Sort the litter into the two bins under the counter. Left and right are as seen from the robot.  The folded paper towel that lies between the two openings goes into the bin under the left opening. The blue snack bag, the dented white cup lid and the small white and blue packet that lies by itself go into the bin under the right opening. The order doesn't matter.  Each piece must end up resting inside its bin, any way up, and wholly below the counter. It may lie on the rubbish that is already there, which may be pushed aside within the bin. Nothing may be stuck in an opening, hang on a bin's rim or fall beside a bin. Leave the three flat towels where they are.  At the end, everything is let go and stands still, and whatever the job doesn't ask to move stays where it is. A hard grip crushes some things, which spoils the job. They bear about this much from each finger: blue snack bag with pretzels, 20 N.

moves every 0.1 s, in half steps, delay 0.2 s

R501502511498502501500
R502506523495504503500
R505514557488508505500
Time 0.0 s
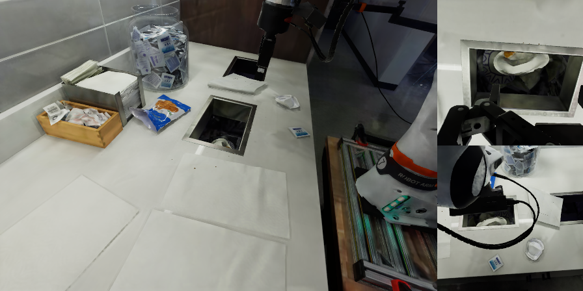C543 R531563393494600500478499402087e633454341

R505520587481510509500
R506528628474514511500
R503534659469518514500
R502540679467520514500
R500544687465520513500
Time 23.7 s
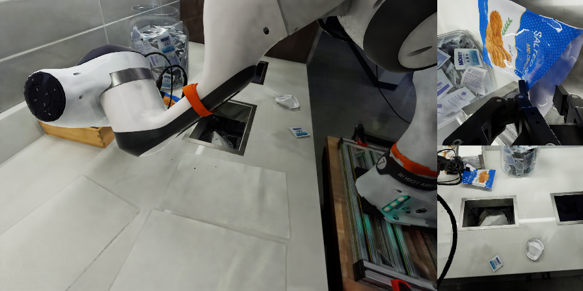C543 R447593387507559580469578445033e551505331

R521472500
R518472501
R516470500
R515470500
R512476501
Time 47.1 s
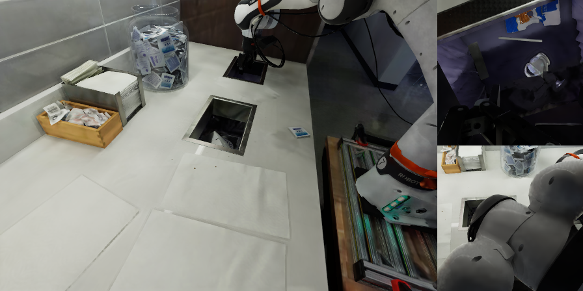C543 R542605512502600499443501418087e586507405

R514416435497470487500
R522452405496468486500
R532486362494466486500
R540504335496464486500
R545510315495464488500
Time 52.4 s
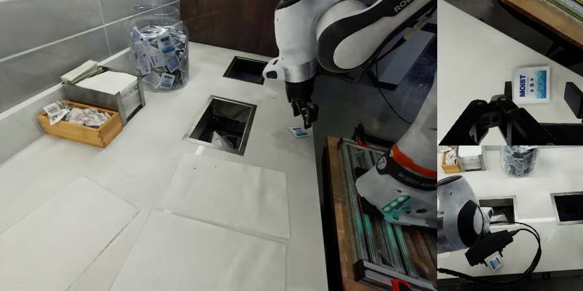C543 R573595387541591508522499402062e625454343

R525556507
R517536505
R511522505
R507514504
R507510504
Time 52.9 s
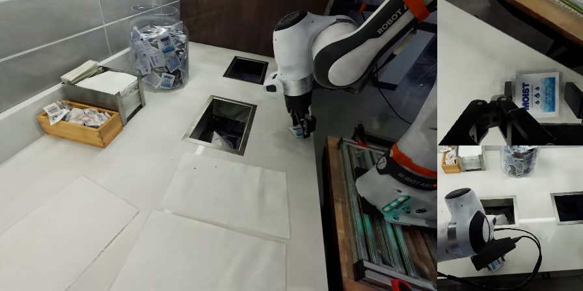C543 R576604387543590507522497402062e619455346

R507510504
R507512504
R507514504
R507514504
R508514502504502501462
R508514502504502501462
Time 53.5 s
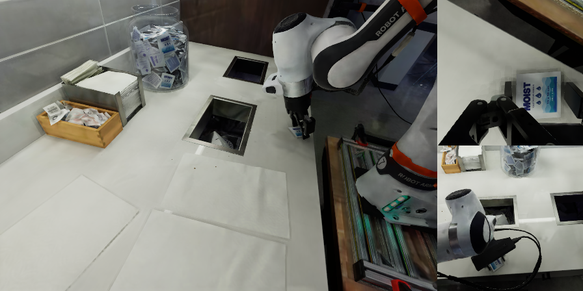C543 R575604387542590508522498402062e618455347

R508514500504500501464
R512518495502500501474
R512518493500500500476
R512518493500500500476
R512518493500500500476
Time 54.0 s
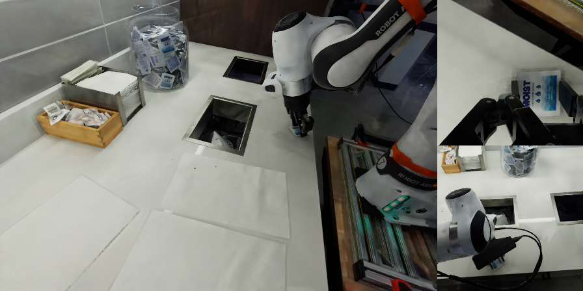C543 R575604388542590509522499402049e619455346

R512518493
R512518493
R512518493
R512518493
R512518493
R512506493
R512492495
R503456503
R497420510
R471394538500502506490
R444382559498502514490
R415404588496504522490
R401434609493506525490
R397464631491508525490
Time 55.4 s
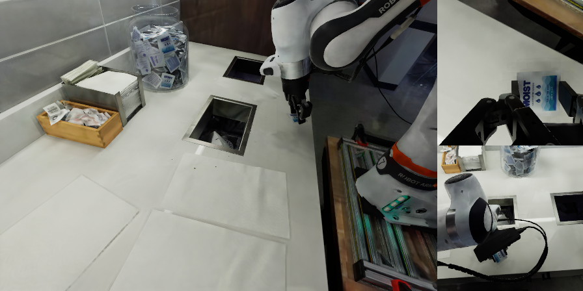C543 R568591396537592509520502402049e622454346

R395486647491508525490
R404500664492506521490
R414506673493504517490
R434508683494502513490
R449506689496500513490
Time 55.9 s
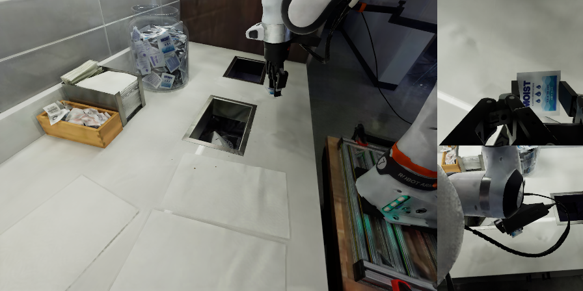C543 R551585422521598504513501401049e614457353

R463504693497500512490
R470502695497500512490
R474500696497500512490
R475498694497500512490
R475498692497500512490
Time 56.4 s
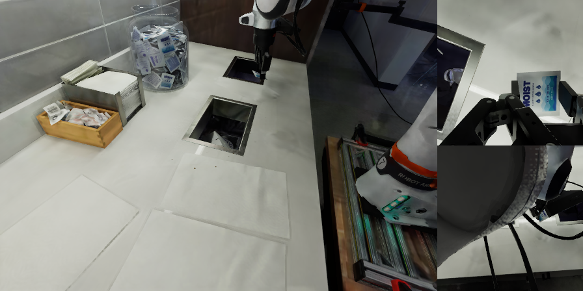C543 R546587457512599502510501401049e599465369

R475496692495498511490
R472498689495498511490
R468498688495498511490
R466520665495498511490
R466542644495498509490
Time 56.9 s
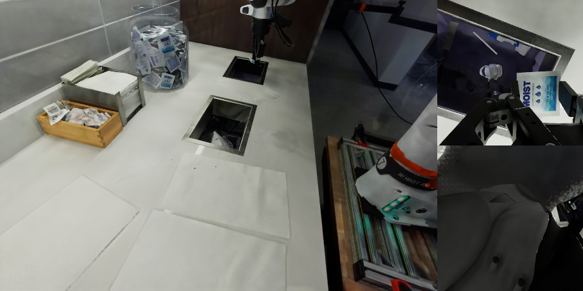C543 R546587491505600501507501400049e590480387

R468586601496496507490
R469618568496494505490
R471642538497494503490
R470648525501494502490
R473640522503496503490
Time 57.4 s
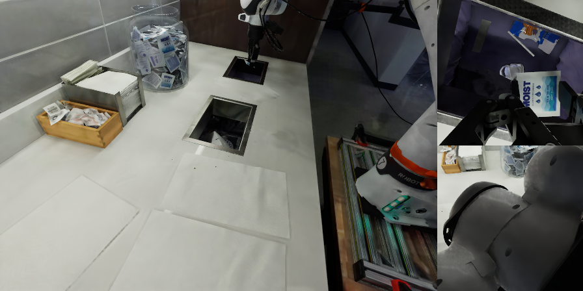C543 R545605508502600498506498400049e587501402

R476628518503496505490
R478602519503496505490
R478580519503496505490
R478548521503496505490
R476524520503496505490
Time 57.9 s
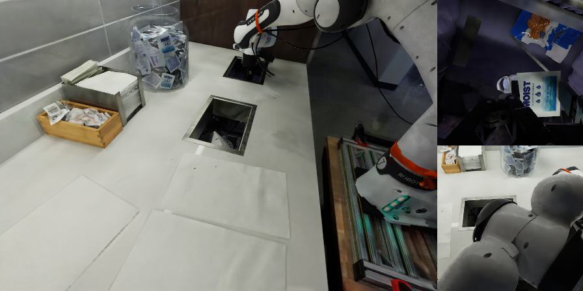C543 R545633508503600498506498400049e585517408

R476502518503496505490
R477488516502498507490
R479482515502498507519
R480480513503498505519
R482482512503498505520
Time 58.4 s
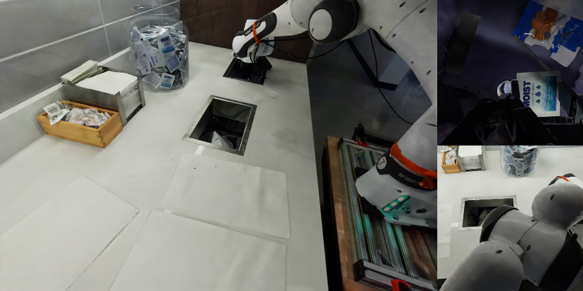C543 R544638509503600498507498400048e585523409

R481484509503496505513
R483486508
R490490506
R495494503
R500498500
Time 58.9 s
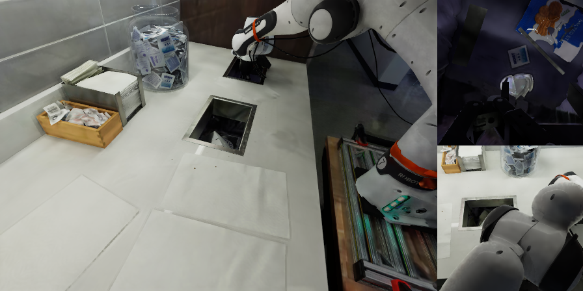C543 R542636510501600500508500400068e585523409

hold
hold
hold
hold
hold
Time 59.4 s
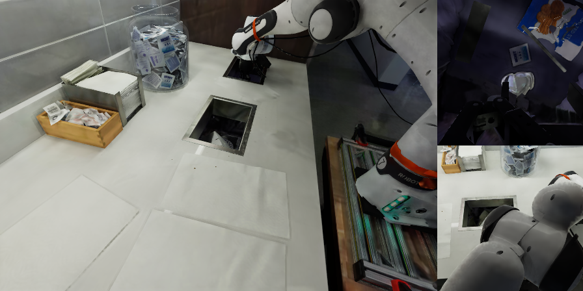C543 R542636511500600500508500400068e585521409

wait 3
R502488499
R501474498
R501432498
R503394497
R504346493
R511314484
R518310480495500495500
R523318477496500493500
R525352476496500493500
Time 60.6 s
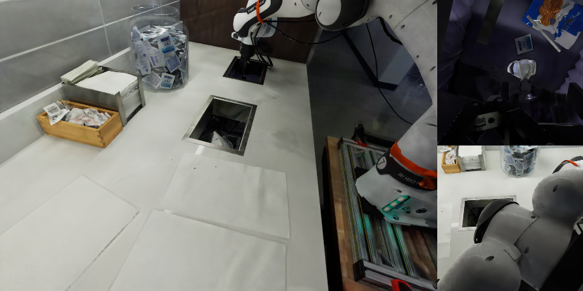C543 R539612513497600501508501400068e586512407

R525384478496502491500
R524424480498502491500
R523452484498502491500
R520476487498502491500
R520490487498502491500
